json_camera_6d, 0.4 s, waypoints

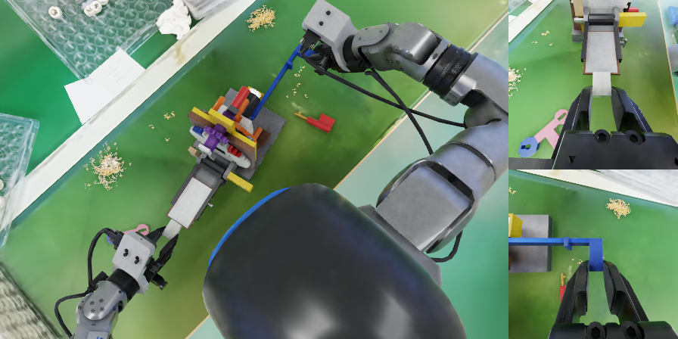R 106 -203 703, -49 -17 86, 54 -83 15, 16. L -151 116 691, 47 -56 68, 84 51 -16, 22. Camera 765, 0 -19 -98
{"right": {"position": [0.106, -0.203, 0.703], "rotation": [-0.685, -0.535, -0.495, 0.541, -0.828, 0.148], "gripper": 0.016}, "left": {"position": [-0.151, 0.116, 0.691], "rotation": [0.256, -0.652, -0.713, 0.845, 0.510, -0.163], "gripper": 0.022}}

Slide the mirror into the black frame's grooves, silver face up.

{"right": {"position": [0.106, -0.203, 0.703], "rotation": [-0.684, -0.535, -0.496, 0.541, -0.828, 0.148], "gripper": 0.000}, "left": {"position": [-0.143, 0.102, 0.693], "rotation": [0.258, -0.647, -0.717, 0.845, 0.511, -0.157], "gripper": 0.000}}
